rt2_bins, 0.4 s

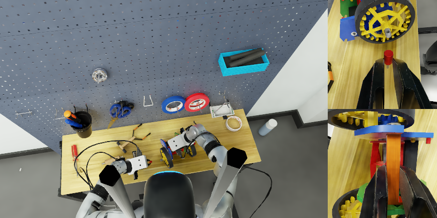R 308 -64 108, -6 44 -90, 90 42 14, 13. L 237 67 114, 27 -74 -62, -96 -21 -17, 9. Camera 6 17 1128, 43 -3 -90, -4 -100 1

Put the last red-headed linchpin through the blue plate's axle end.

0 128 128 128 128 128 128 255 132 106 134 102 132 141 255
